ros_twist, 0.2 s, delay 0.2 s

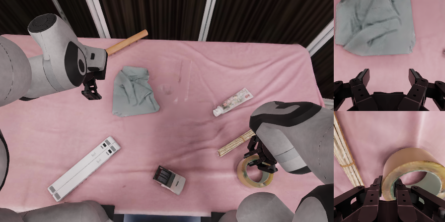R 240 -294 48, -12 29 -95, -91 -42 -1, 18. L 452 257 106, 1 -14 -99, -100 -5 0, 70. Camera 90 1 853, 36 1 -93, 6 -100 1

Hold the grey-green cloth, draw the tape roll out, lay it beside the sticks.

right_twist: {linear: {x: 0.000, y: 0.001, z: -0.014}, angular: {x: 0.00, y: 0.00, z: 0.00}}
right_gripper: {position: 0.000}
left_twist: {linear: {x: 0.000, y: 0.000, z: 0.000}, angular: {x: 0.00, y: 0.00, z: 0.00}}
left_gripper: {position: 0.070}
